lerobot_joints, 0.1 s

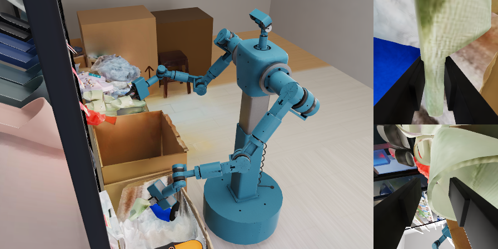R joints 126 -76 100 66 70 -51 -145, 676 -494 896, 86 49 -17, -21 3 -98, 32. L joints -127 -84 121 -44 -54 48 -38, 696 273 692, 37 -52 -77, 45 -62 64, 18. Torso joints 246. Base. Camera 882 1468 1992, -25 -79 -56, -95 30 0
{"right_j1.pos": 126.3, "right_j2.pos": -75.5, "right_j3.pos": 100.3, "right_j4.pos": 65.8, "right_j5.pos": 69.5, "right_j6.pos": -50.8, "right_j7.pos": -144.9, "right_grip.pos": 45, "left_j1.pos": -127.4, "left_j2.pos": -84.5, "left_j3.pos": 121.2, "left_j4.pos": -44.5, "left_j5.pos": -54.2, "left_j6.pos": 47.7, "left_j7.pos": -38.0, "left_grip.pos": 25, "t1.pos": 245.9, "forward.pos": 0.0, "left.pos": 0.0, "turn_left.pos": 0.0}

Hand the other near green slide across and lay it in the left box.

{"right_j1.pos": 126.7, "right_j2.pos": -75.6, "right_j3.pos": 100.2, "right_j4.pos": 65.4, "right_j5.pos": 69.5, "right_j6.pos": -50.8, "right_j7.pos": -145.0, "right_grip.pos": 46, "left_j1.pos": -127.6, "left_j2.pos": -84.6, "left_j3.pos": 121.1, "left_j4.pos": -43.9, "left_j5.pos": -54.3, "left_j6.pos": 47.5, "left_j7.pos": -37.6, "left_grip.pos": 0, "t1.pos": 245.9, "forward.pos": -0.1, "left.pos": 0.0, "turn_left.pos": 0.0}
